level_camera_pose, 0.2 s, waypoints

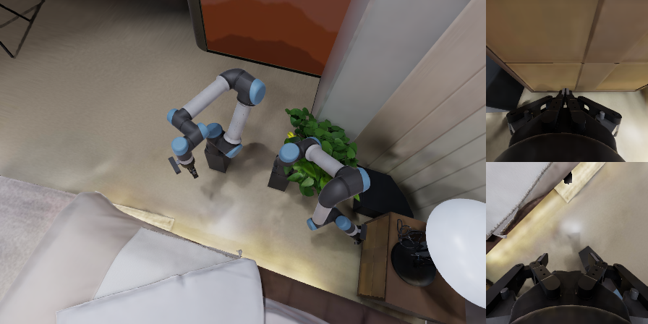R -284 1252 522, 1 100 -1, -53 1 85, 85. L 775 1652 207, 67 71 -23, -32 -1 -95, 1. Camera 1629, 0 91 42, 100 0 0
R429813380501600499447501585085 L694913302567571477468499405001

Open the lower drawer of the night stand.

L700913300567571477469500405000
